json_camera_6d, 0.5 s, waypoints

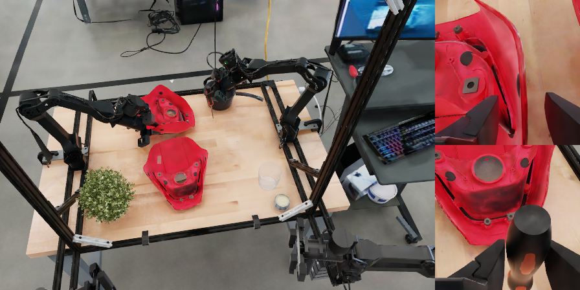R -32 -224 1437, -75 32 58, 13 -78 61, 23. L -254 -66 1411, 65 21 73, 9 93 -35, 26. Camera 1172, 0 -62 -79
{"right": {"position": [-0.032, -0.224, 1.437], "rotation": [-0.651, -0.529, -0.545, 0.130, -0.785, 0.606], "gripper": 0.023}, "left": {"position": [-0.254, -0.066, 1.411], "rotation": [0.753, -0.294, -0.588, 0.091, 0.932, -0.350], "gripper": 0.026}}

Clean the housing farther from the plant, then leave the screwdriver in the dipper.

{"right": {"position": [-0.033, -0.224, 1.438], "rotation": [-0.652, -0.529, -0.544, 0.130, -0.785, 0.606], "gripper": 0.000}, "left": {"position": [-0.253, -0.065, 1.411], "rotation": [0.754, -0.292, -0.588, 0.089, 0.933, -0.350], "gripper": 0.000}}
